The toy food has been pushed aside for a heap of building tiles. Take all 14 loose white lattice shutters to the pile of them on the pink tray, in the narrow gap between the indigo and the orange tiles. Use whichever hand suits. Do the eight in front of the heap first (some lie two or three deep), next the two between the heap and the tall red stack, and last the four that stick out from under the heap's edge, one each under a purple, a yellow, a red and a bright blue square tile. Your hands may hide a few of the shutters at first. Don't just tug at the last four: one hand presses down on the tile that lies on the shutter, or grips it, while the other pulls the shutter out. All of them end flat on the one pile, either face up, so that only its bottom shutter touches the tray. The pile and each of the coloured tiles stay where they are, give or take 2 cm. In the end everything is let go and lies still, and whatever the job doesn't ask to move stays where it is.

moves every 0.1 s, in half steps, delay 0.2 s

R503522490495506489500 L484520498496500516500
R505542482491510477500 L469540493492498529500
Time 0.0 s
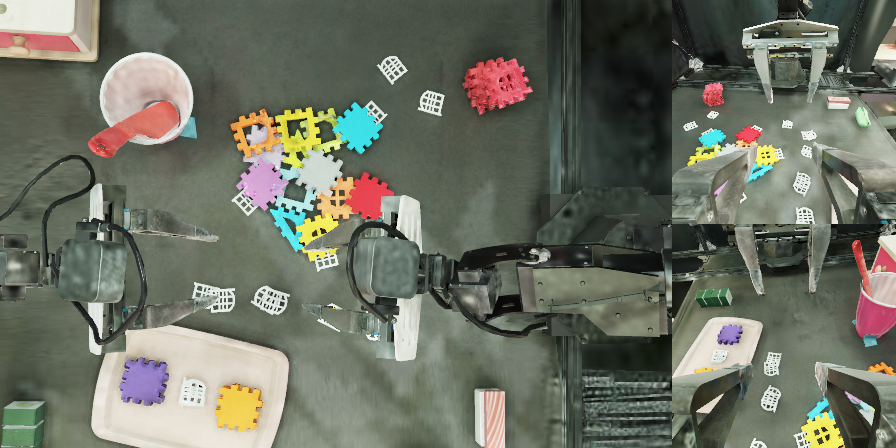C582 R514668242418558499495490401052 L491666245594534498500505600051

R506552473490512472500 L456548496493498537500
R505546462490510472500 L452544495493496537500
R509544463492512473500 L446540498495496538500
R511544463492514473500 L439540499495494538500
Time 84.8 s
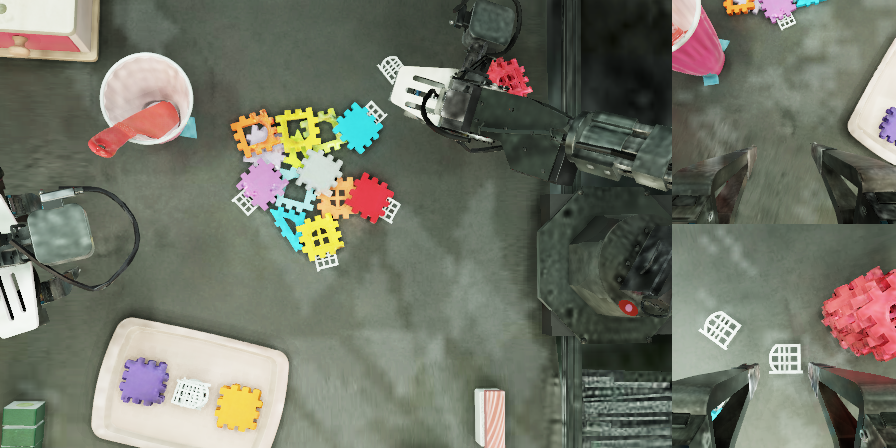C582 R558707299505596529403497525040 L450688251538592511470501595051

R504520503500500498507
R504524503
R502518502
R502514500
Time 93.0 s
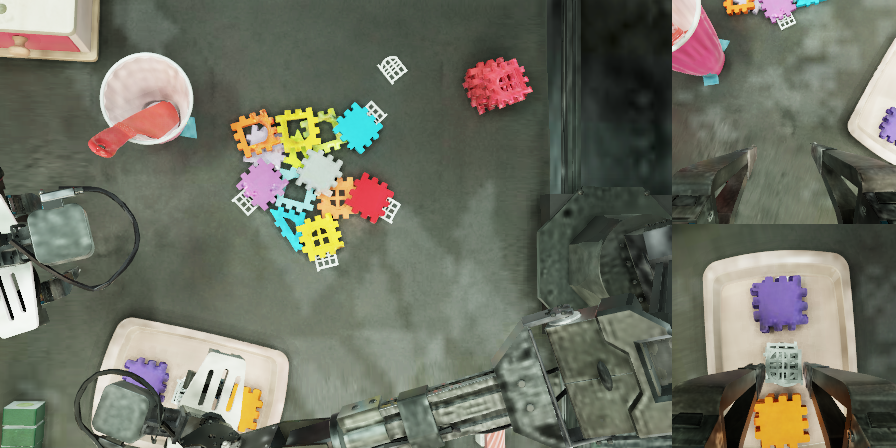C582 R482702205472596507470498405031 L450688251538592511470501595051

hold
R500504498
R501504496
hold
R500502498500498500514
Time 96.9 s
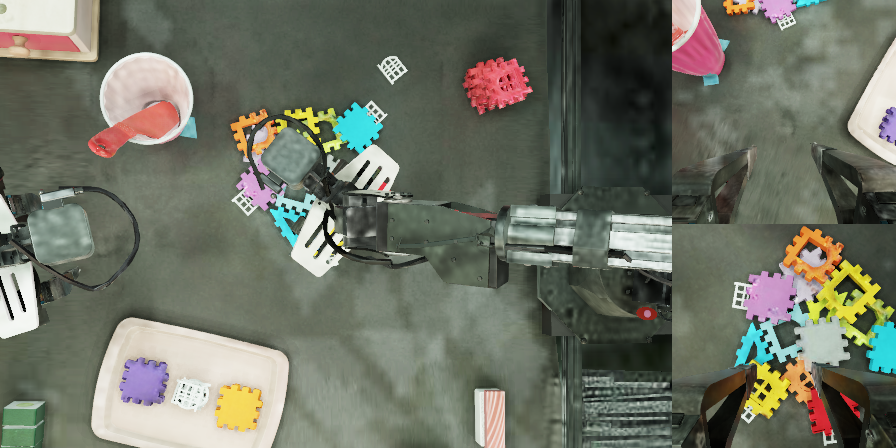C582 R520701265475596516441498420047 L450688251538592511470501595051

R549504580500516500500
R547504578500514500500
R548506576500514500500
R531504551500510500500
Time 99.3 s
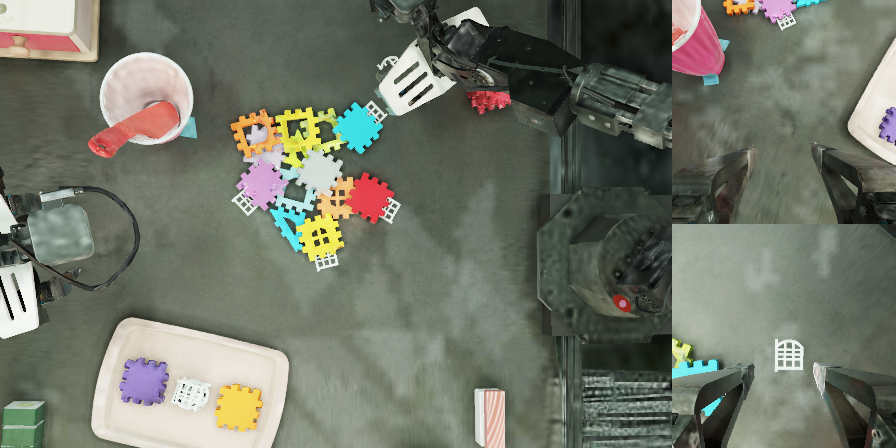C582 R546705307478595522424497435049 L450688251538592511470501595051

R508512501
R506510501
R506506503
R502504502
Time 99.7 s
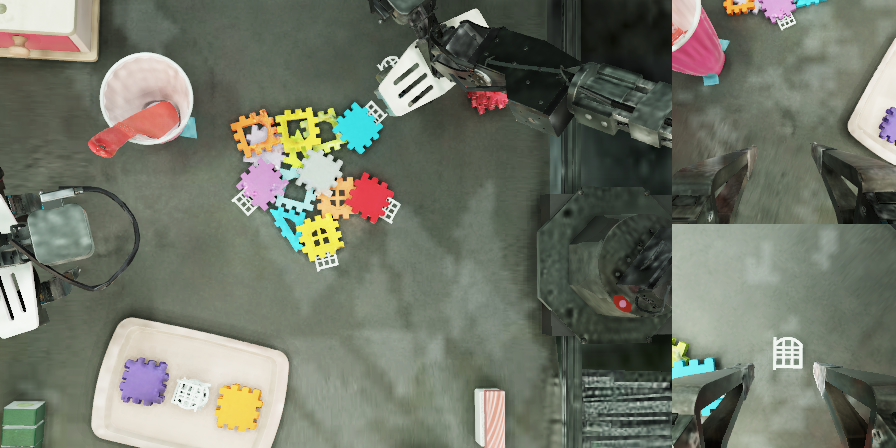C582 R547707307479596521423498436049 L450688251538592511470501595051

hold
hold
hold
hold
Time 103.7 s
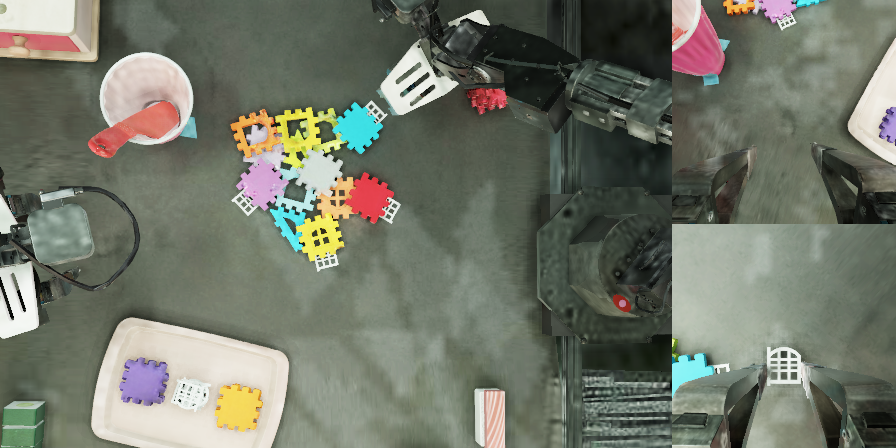C582 R548707307483597519422499437028 L450688251538592511470501595051

R481476507505498507500
R483482506505498505500
R488488502
R492496501
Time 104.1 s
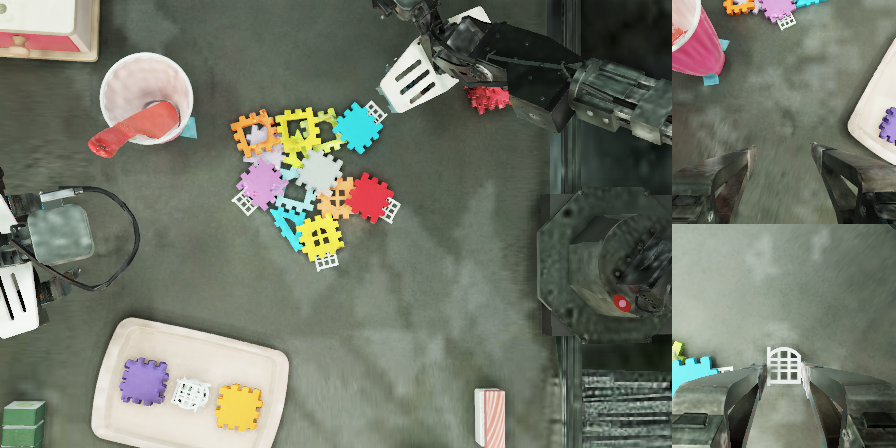C582 R547705308481596521422498437028 L450688251538592511470501595051

hold
hold
hold
hold
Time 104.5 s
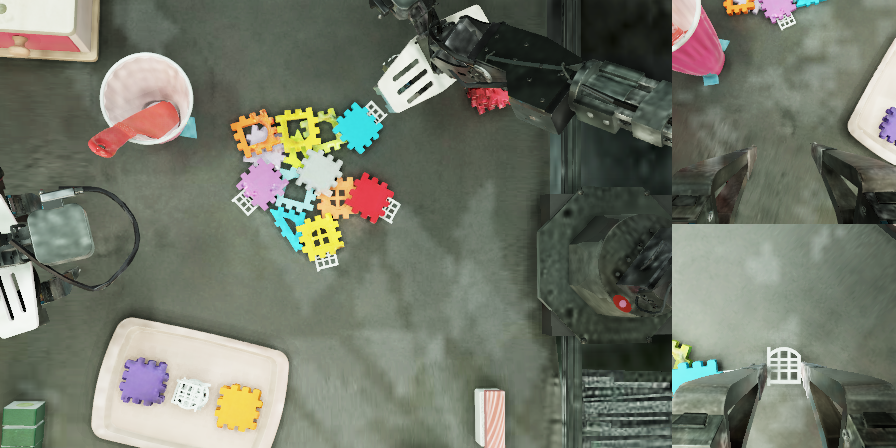C582 R546704308480596522423498437028 L450688251538592511470501595051

R486494474500496500500
R469490449500494500500
R468492441498492500500
R467496437498490500500
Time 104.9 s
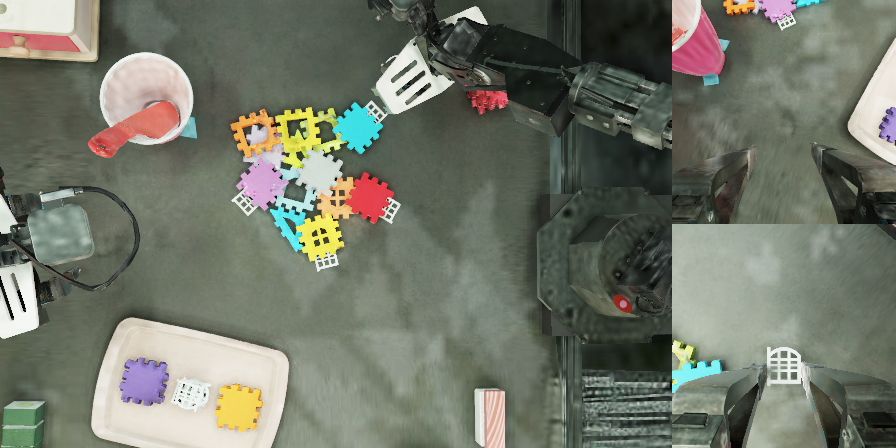C582 R543703305479595522423498436028 L450688251538592511470501595051

R469498435498490498500
R466500426498488498500
R478502444499490496500
R477502446500490498500
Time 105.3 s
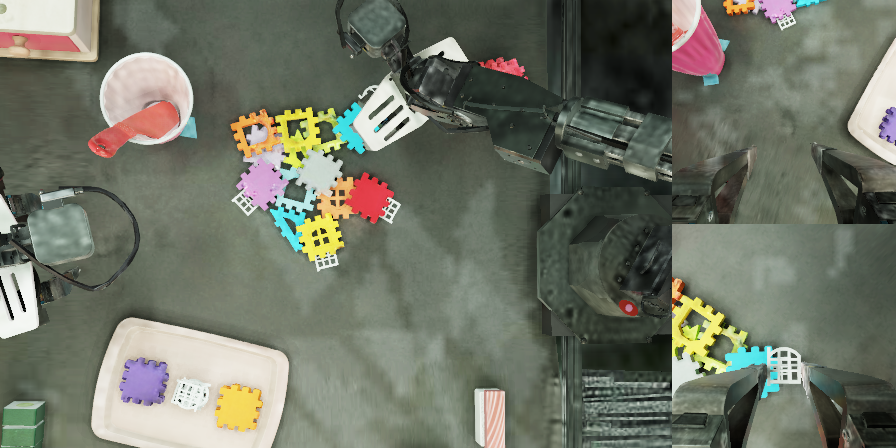C582 R535702292477595520428497431028 L450688251538592511470501595051

R472500443500490498500
R461498432500488498500
R471500447500490498500
R473502450500490498500
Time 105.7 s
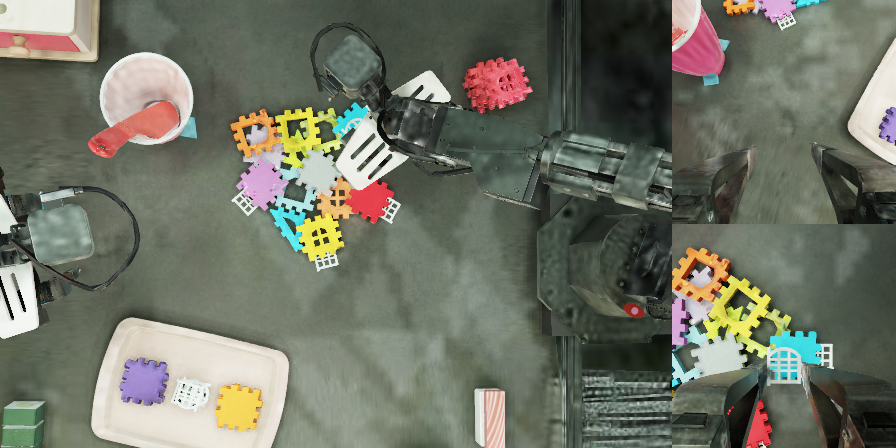C582 R530701283476595519431497427028 L450688251538592511470501595051

R470504445501490496500
R463506432501488496500
R475510446499490496500
R475510448499490496500
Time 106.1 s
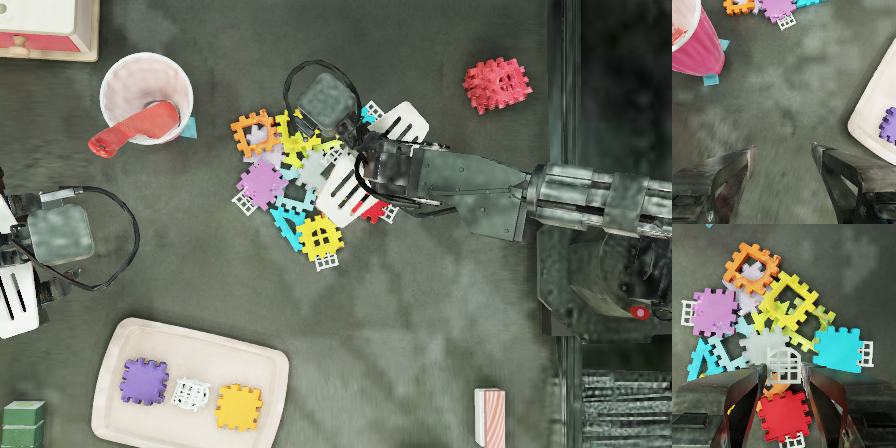C582 R524699273474595518436497423028 L450688251538592511470501595051

R470510445499492494500
R463508432501488494500
R475510448501490496500
R475508450501490496500
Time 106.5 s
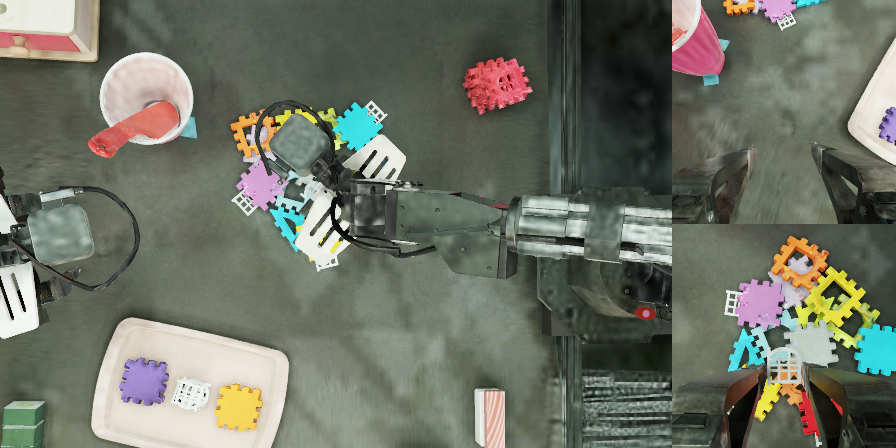C582 R518699262473595516440496420028 L450688251538592511470501595051

R470508445501490496500
R463508434501488496500
R473508448501490496500
R475510450501492496500
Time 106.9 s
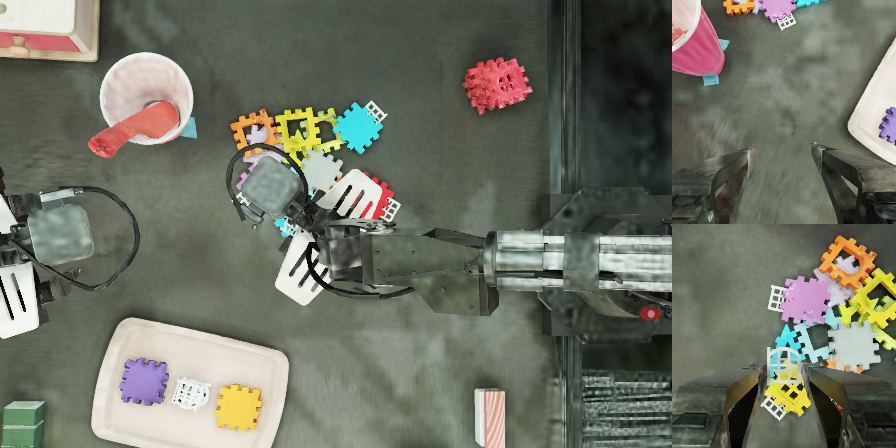C582 R511698251472595514447496416028 L450688251538592511470501595051

R469508447501492496500
R463508434501488496500
R473508450501490496500
R473508450501492496500
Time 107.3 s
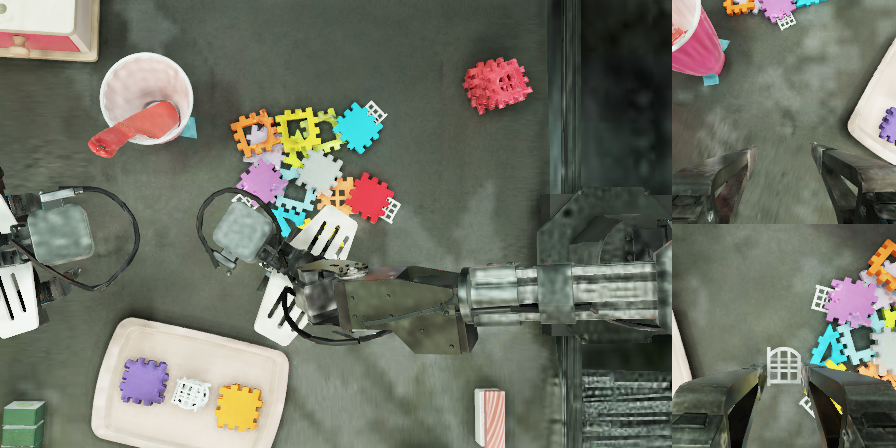C582 R505698241471595512452496413028 L450688251538592511470501595051

R468508445501492496500
R463506434501490496500
R475508450501492496500
R473506450501492496500
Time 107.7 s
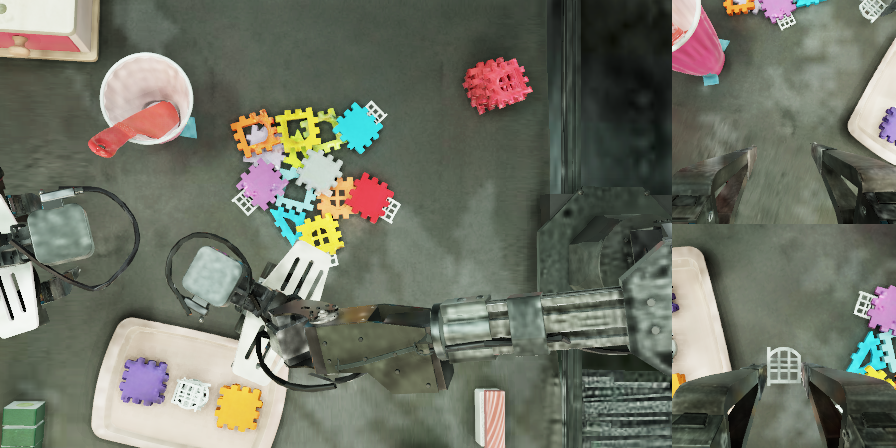C582 R499697231471595510457496410028 L450688251538592511470501595051

R467508447503492496500
R461506434503490496500
R473506448502490498500
R475506450500490498500
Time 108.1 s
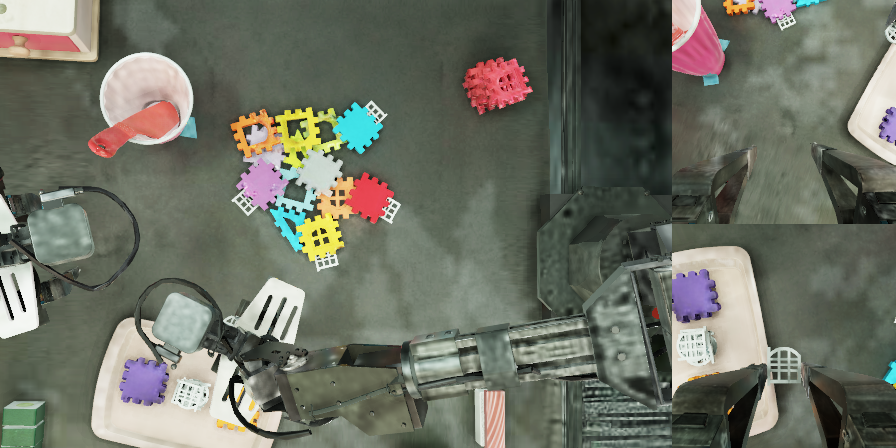C582 R493697222471595509461497408028 L450688251538592511470501595051

R469506449500492498500
R467506447501490496500
R473506452503490496500
R484506469502494498500
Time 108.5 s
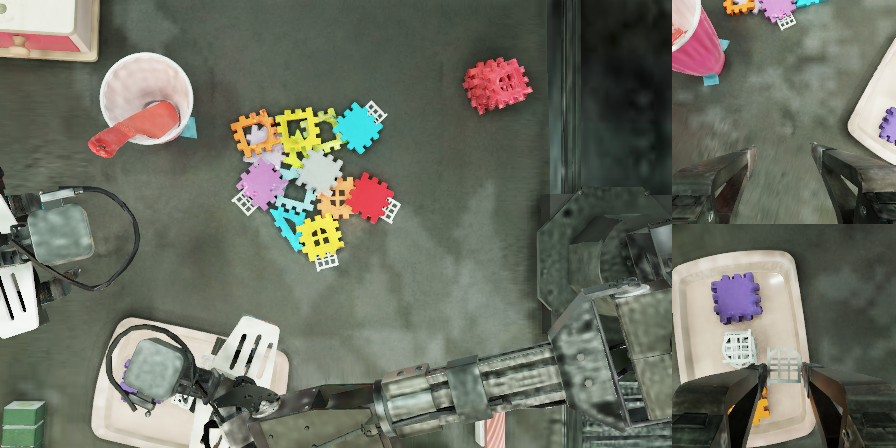C582 R487696211471595507466497406028 L450688251538592511470501595051

R487512478502494498500
R488518482
R488520484
R492518485500496498500
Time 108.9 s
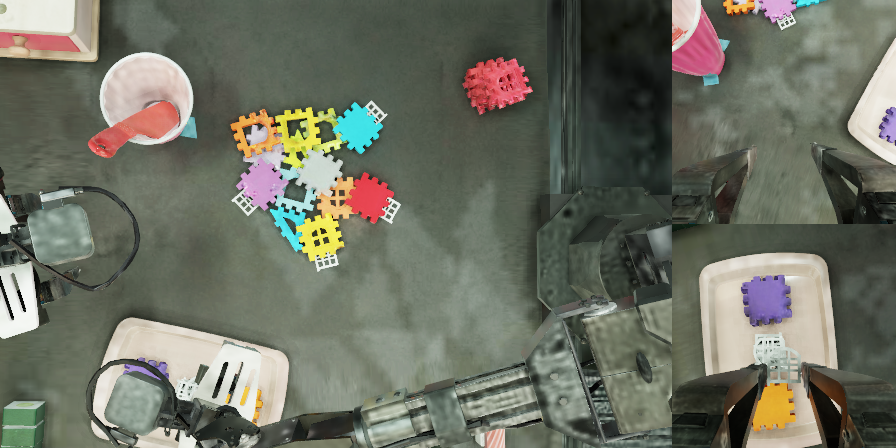C582 R485697207471595507468497405028 L450688251538592511470501595051

R494516487
R495514491502496498500
R497516493
R498518498
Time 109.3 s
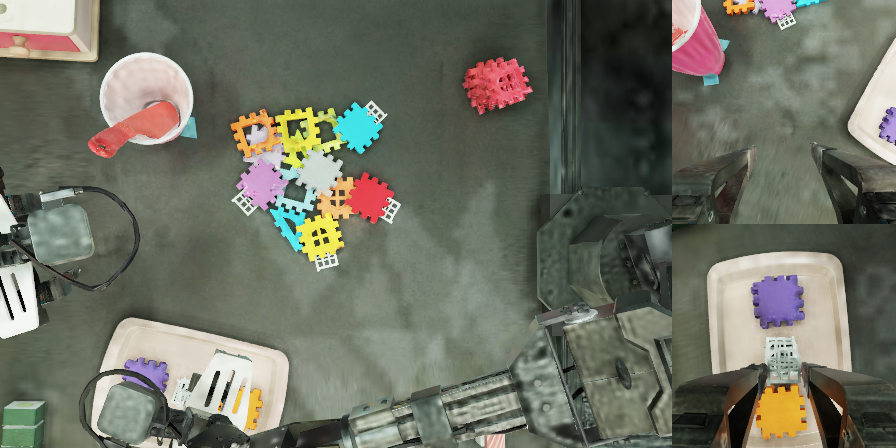C582 R483700204471595506469497405028 L450688251538592511470501595051

R500520500
R500514502
R502510500
R502508500
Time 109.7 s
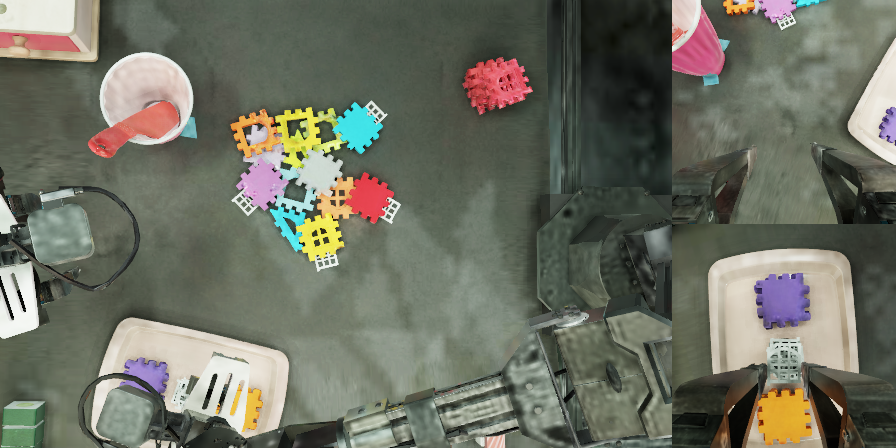C582 R483701204471595506470497405028 L450688251538592511470501595051

R502508502
R502506502
R502506502
R502504502
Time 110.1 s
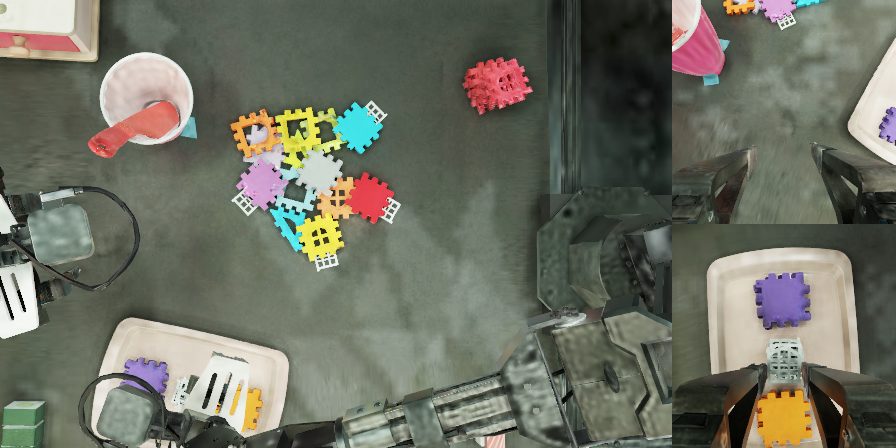C582 R483702204471595507470497405028 L450688251538592511470501595051

hold
hold
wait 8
R500500500500500500514 L516506504502498500500
R500500500498500500508 L534512505502496498500
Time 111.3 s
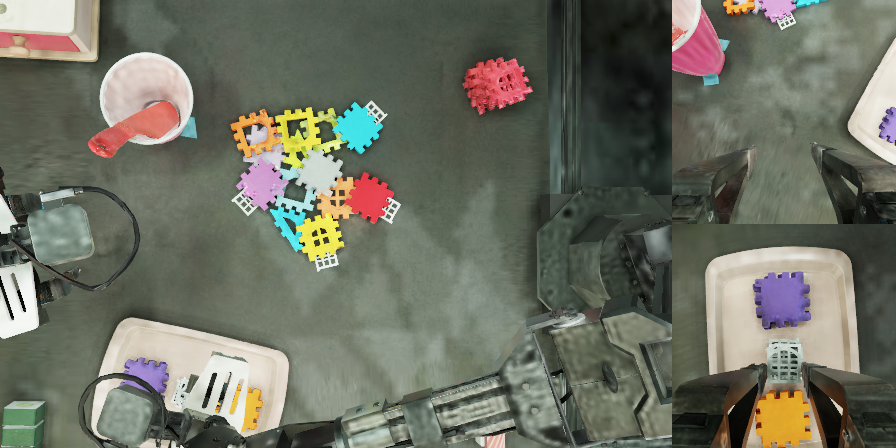C582 R483702204471595507470498405028 L450688251538592511470501595051

R507484509500498502500 L543512508503492496500
R512470516499496504500 L542510506503492494500
R521464535499492508500 L540506506503492492500
R523458550496490516500 L540506504503492492500
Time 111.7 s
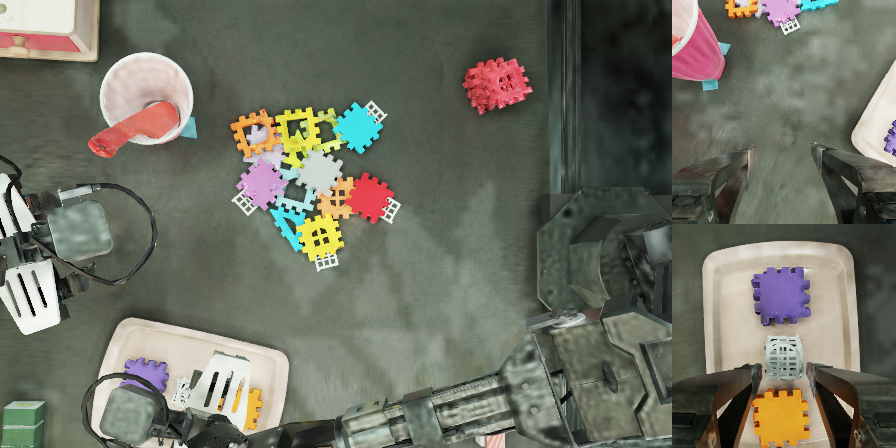C582 R485704205472596507472499404036 L455691252538592514465500594051

R528470561496490516500 L540506504503492492500
R527476565496490516500 L540506506503492492500
R531484563498490514500 L540506506503492492500
R532486561498490516500 L540508506505492495500
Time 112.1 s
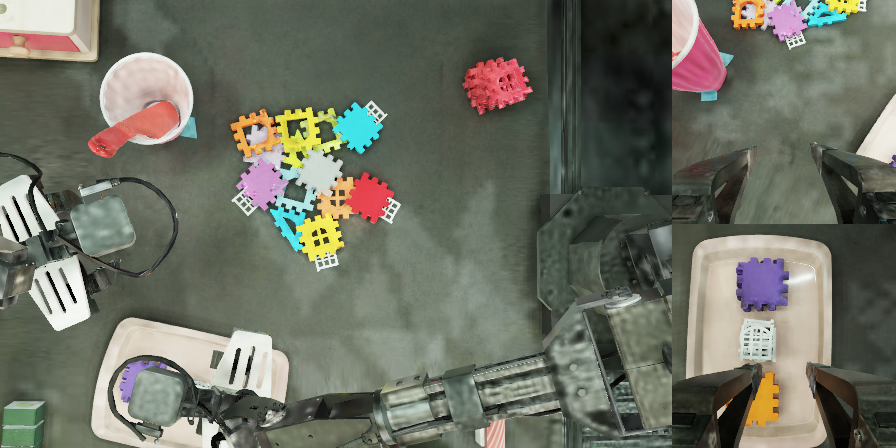C582 R491701214465594502482496402036 L461693254540590519458500591051

R532488559498488514495 L540506504505492495500
R532490559498488514495 L540506504503492492500
R532492561498490514492 L538506503503492492500
R531494563496492514492 L540506506503492492500
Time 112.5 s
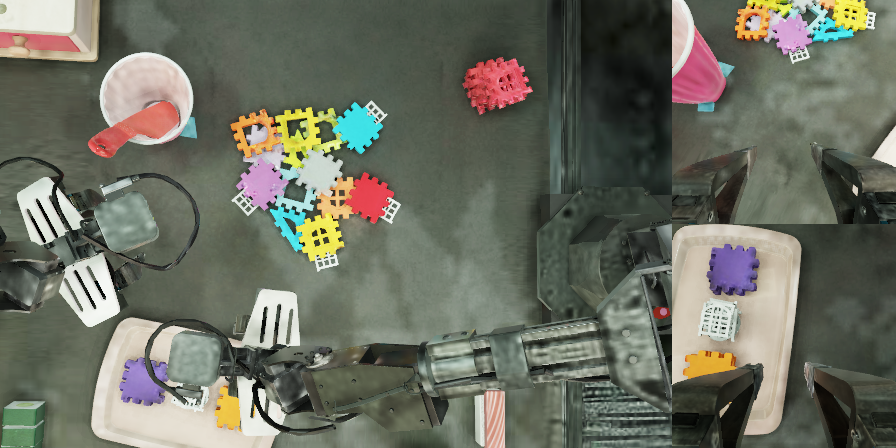C582 R497701222459591499491495401031 L466695255541588523453499588051

R529494563496490516492 L538506505505492495500
R527494565498492516493 L540504506505492493500
R525494566497492518492 L538504503505492495495
R525496566495492518493 L538504505505492495495
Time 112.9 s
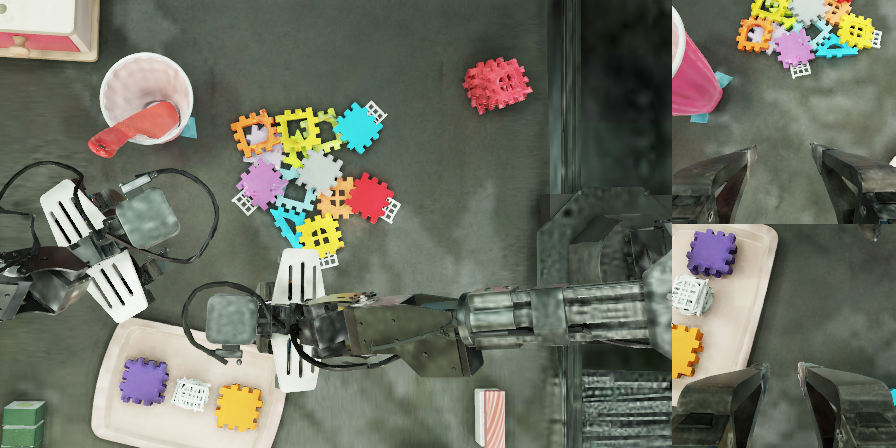C582 R503702232452588495501494400021 L472698256542587527447499585051

R519496565495496518493 L538504505503492492500
R511494548494504513495 L528500504503496494500
R510494542492506511500 L528500504503496494500
R508494531495502509500 L520498501503496496500
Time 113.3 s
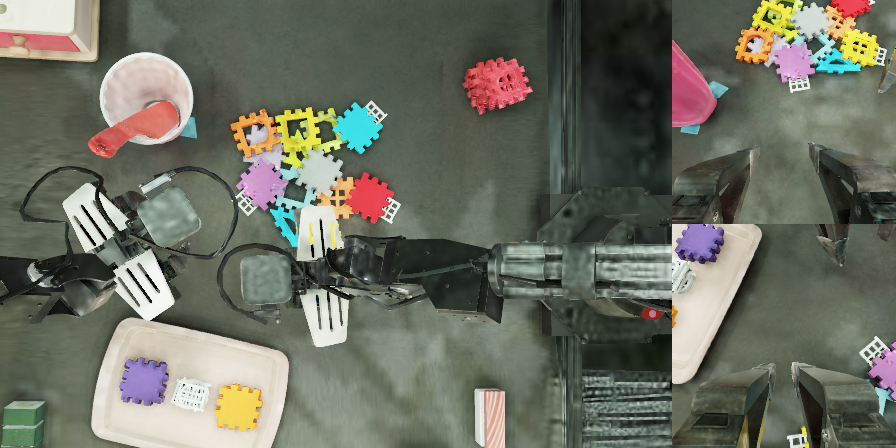C582 R506702242445583491510495401010 L478700257543585531443499582046

R509496538492504511500 L524500501503494496500
R507496537492504511500 L520496501
R509496550492502515500 L524498503503494494500
R512496560489500519495 L529500506503492492500
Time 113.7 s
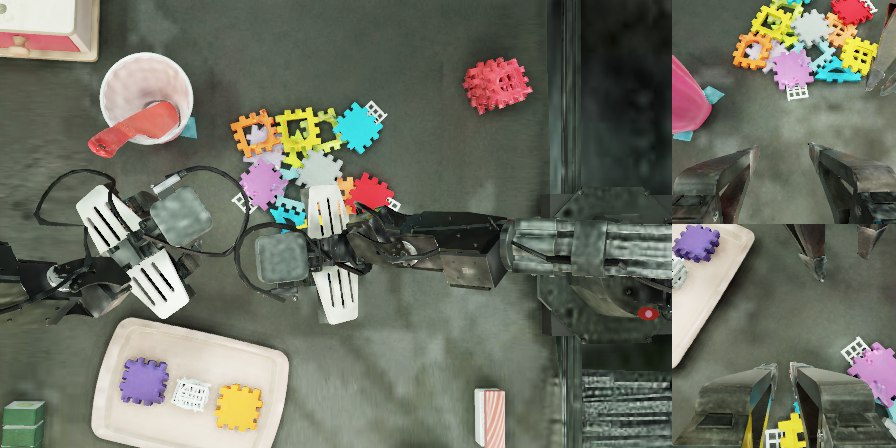C582 R508702247440579487516497401010 L481701257543584533441499580046

R510494570487500522495 L535504507505492493500
R508496570486500524500 L535504507505492493500
R509500566488496525500 L535504507505492495500
R508508540490498515500 L525498506503494496500
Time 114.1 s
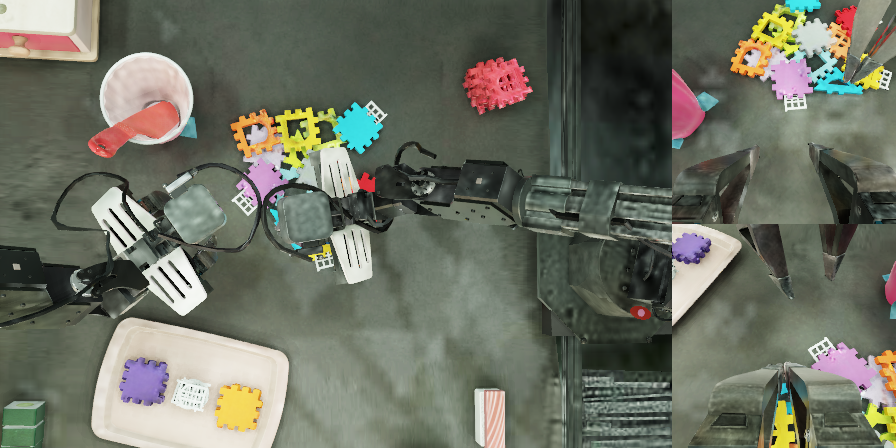C582 R509700258431570483523499403000 L485703259543582537436499577046

R505510537490498515500 L523498505503494494500
R501512533492494515500 L521500507503494494500
R501510538492496515500 L521500507503494494500
R499506532492500511500 L518496505
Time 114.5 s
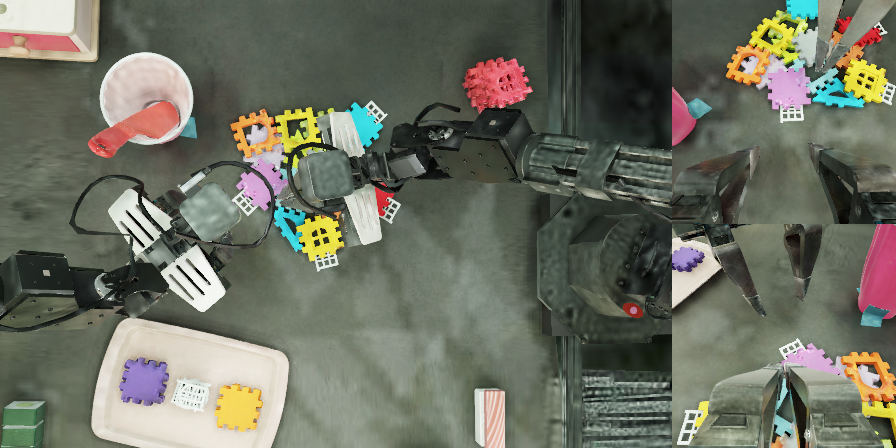C582 R509701265425562478528499404000 L489705260543581539433500574046

R487504518493500509500 L517496507
R480508509495498507500 L515498510
R479508507495498507500 L516498512503498496500
R481506507495500507500 L516498512503496496500
